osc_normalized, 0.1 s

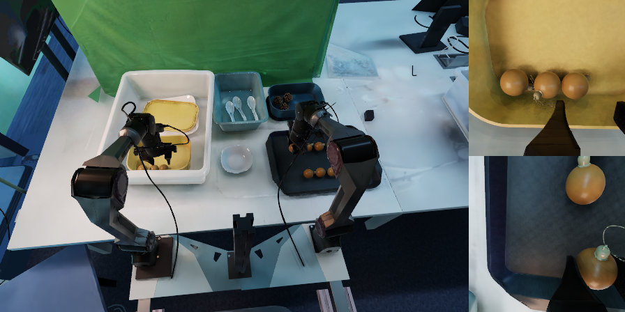R 330 -254 63, -1 0 -100, -98 -19 1, 36. L 294 258 93, -2 0 -100, 1 -100 0, 51. Camera -179 15 893, 51 -3 -86, -7 -100 -1

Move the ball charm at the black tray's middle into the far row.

[0.007, -0.009, -0.041, -0.001, 0.004, 0.000, 0.46, 0.000, 0.000, 0.000, 0.000, 0.000, 0.000, -0.04]
